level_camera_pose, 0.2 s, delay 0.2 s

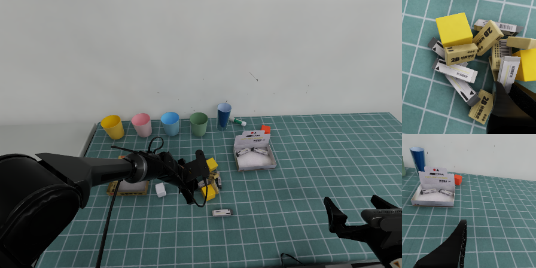R 363 426 164, 7 35 93, 99 -15 -2, 100. L -13 575 277, 40 90 18, 27 7 -96, 14. Camera 603, 1 75 66, 100 -1 0
R591606291507535593599485498100 L497644319540590518527507404014

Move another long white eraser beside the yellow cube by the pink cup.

L494636315521597510519506402007
